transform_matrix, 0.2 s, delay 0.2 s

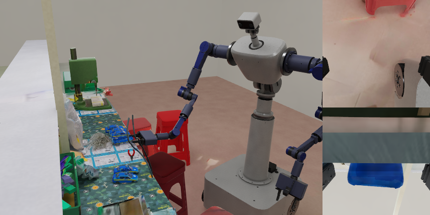R 801 -433 19, 94 -32 9, 32 95 1, 82. L 337 412 -208, 34 -1 -94, 1 -100 2, 82. Base. Camera 1735 988 857, -60 -72 -34, -77 64 0
right matrix: 0.086 0.322 0.943 0.801 -0.024 0.947 -0.321 -0.433 -0.996 0.005 0.089 0.019; gripper: 0.082
left matrix: 0.939 0.009 0.345 0.337 0.014 -1.000 -0.013 0.412 0.345 0.017 -0.939 -0.208; gripper: 0.082
base: 0.000 0.000 0.000

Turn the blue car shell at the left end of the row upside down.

right matrix: 0.091 0.323 0.942 0.791 -0.026 0.946 -0.322 -0.428 -0.996 0.005 0.095 0.028
left matrix: 0.938 0.010 0.345 0.337 0.015 -1.000 -0.013 0.412 0.345 0.018 -0.938 -0.208
